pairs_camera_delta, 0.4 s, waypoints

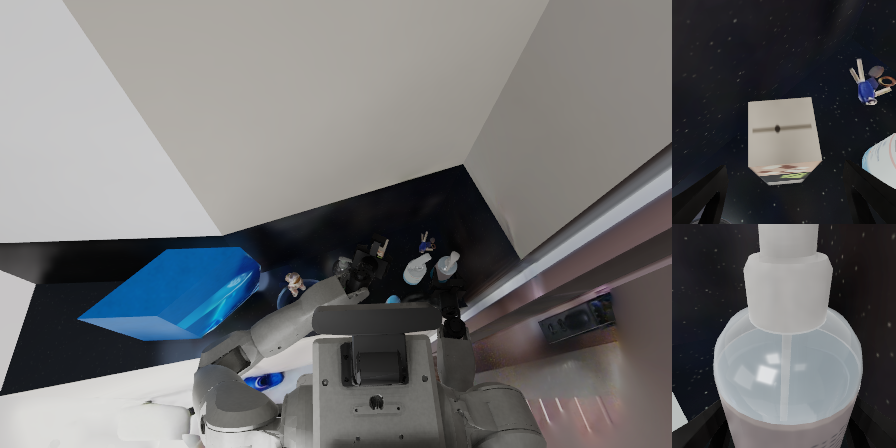R 378 162 1281, 4 -82 56, 100 4 -1, 64. L 133 93 1215, 34 -36 87, 90 38 -20, 72. Camera 1301, 0 -44 -90

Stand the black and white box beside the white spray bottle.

R: grip=-40 | L: position x=+9 y=-15 z=+27 rotation rx=+0.7 ry=+0.0 rz=-0.3 grip=-1
